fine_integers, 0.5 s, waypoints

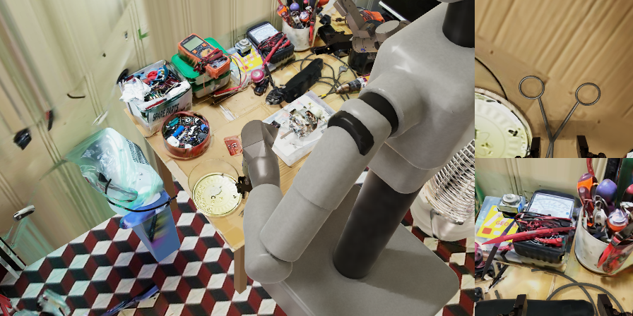R 468 -232 159, 80 12 -58, 15 -99 1, 70. L 242 239 32, 0 0 -100, -85 -53 0, 37. Camera -252 703 1239, 43 -35 -83, -63 -77 1
46823,-23153,15902,-27335,-2145,-14027,7020,24225,23872,3152,-27433,15259,-41,3657

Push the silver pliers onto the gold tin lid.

46823,-23153,15902,-27335,-2145,-14027,7020,24117,23934,1092,-27700,14772,-46,3586
